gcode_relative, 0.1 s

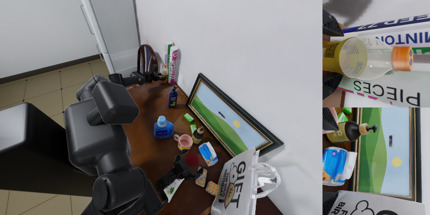R 373 -232 190, 95 12 -28, 12 -99 -1, 108. L 623 613 76, 90 15 -41, 17 -99 0, 70. Camera 89 -313 949, 29 53 -80, 88 -47 0

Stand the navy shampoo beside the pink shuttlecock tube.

T1 G91 G1 X0.0 Y0.0 Z0.0 A0.0 B0.0 C0.0 S108.0
T2 G91 G1 X-11.8 Y-1.7 Z4.7 A0.0 B0.0 C0.0 S71.7
